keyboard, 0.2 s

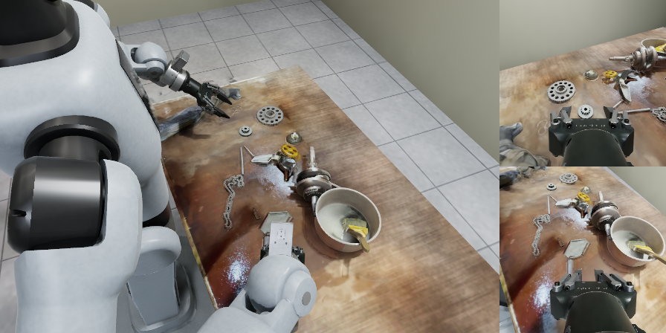R 82 720 317, 14 80 58, 99 -8 -13, 26. L -73 739 826, 79 62 -5, -7 2 -100, 68. Camera 849, 0 79 62, 100 0 0

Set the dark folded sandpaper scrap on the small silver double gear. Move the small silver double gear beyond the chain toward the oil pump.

R> a6 f8 w13 k2 q3 x1 L> d3 f8 w2 e1
